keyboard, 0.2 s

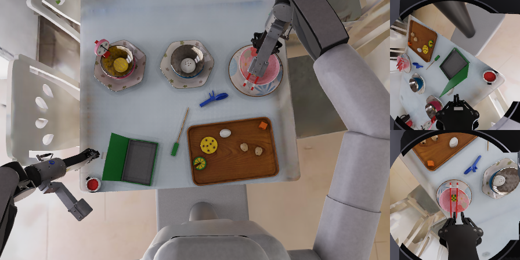R 209 835 380, -1 100 0, -89 -1 45, 15. L -309 883 59, 40 86 31, -70 50 -51, 0. Camera 1012, 0 99 15, 100 0 0

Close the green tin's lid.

R> x1 L> d24 r9 s4 k2 e1 l1
